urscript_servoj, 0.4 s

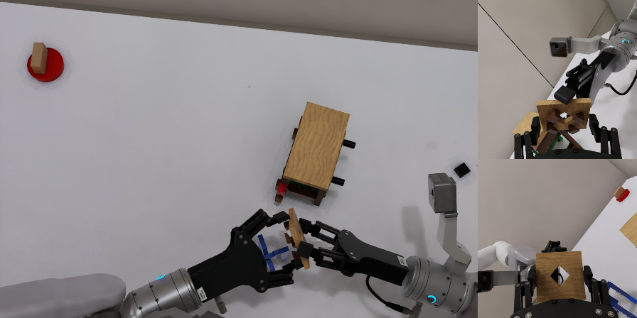R joints 44 55 -81 -89 102 7 57, 387 -21 162, 14 98 16, 63 4 -78, 62. L joints -51 61 100 -113 -11 -18 28, 381 -1 158, 58 -82 -1, -68 -47 -57, 62. Camera 188 36 993, 33 5 -94, 16 -99 0
servoj([0.7698, 0.9613, -1.4159, -1.5543, 1.7754, 0.1254, 0.9908]) # right
rq_move(38) # right
servoj([-0.8928, 1.0645, 1.7455, -1.9797, -0.1941, -0.3126, 0.4855]) # left
rq_move(37) # left

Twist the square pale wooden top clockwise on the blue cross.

servoj([0.7689, 0.9596, -1.4167, -1.5512, 1.7743, 0.1239, 0.9922]) # right
rq_move(180) # right
servoj([-0.8939, 1.0638, 1.7449, -1.9828, -0.1957, -0.3085, 0.4849]) # left
rq_move(0) # left
